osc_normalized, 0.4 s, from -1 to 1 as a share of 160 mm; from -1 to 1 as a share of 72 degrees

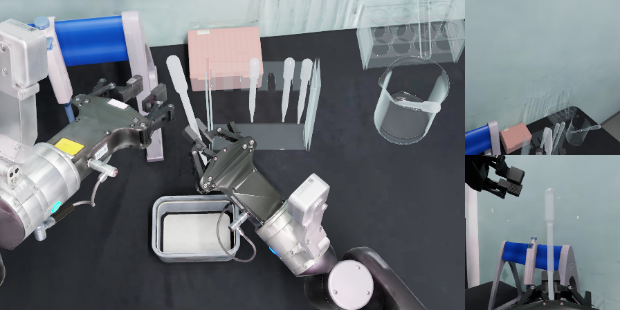R 528 36 249, 67 65 37, 70 -71 -1, 7. L 503 84 382, 77 -55 -33, -51 -84 20, 23. Camera 85 10 1064, 45 -2 -89, -4 -100 0

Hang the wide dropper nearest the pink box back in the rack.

[0.002, 0.003, 0.003, -0.003, -0.004, -0.001, 0.87, 0.052, -0.029, -0.014, 0.000, 0.000, 0.000, 0.30]
